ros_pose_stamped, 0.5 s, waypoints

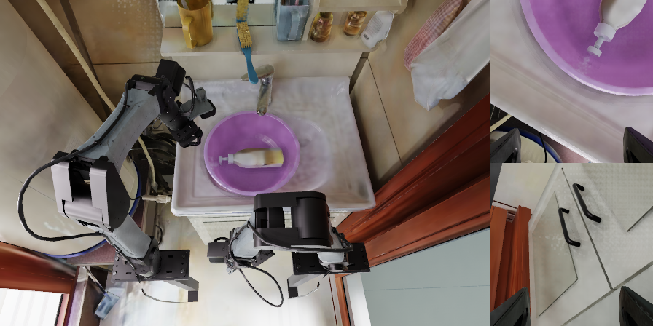R 73 -59 -86, 35 -23 -91, 84 51 19, 60. L 337 131 149, 18 -21 -96, -84 -53 -4, 69. Camera -124 -14 847, 46 -1 -89, -4 -100 -1
right_pose: {position: {x: 0.0730, y: -0.0591, z: -0.0865}, orientation: {x: 0.494, y: 0.843, z: -0.013, w: 0.214}}
right_gripper: {position: 0.0601}
left_pose: {position: {x: 0.3368, y: 0.1306, z: 0.1490}, orientation: {x: 0.866, y: -0.481, z: 0.130, w: 0.049}}
left_gripper: {position: 0.0691}

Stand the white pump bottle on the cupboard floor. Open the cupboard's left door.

right_pose: {position: {x: 0.0968, y: -0.0697, z: -0.1639}, orientation: {x: 0.241, y: 0.940, z: -0.028, w: 0.242}}
right_gripper: {position: 0.0523}
left_pose: {position: {x: 0.3430, y: 0.0799, z: 0.0963}, orientation: {x: 0.785, y: -0.608, z: 0.104, w: 0.066}}
left_gripper: {position: 0.0614}
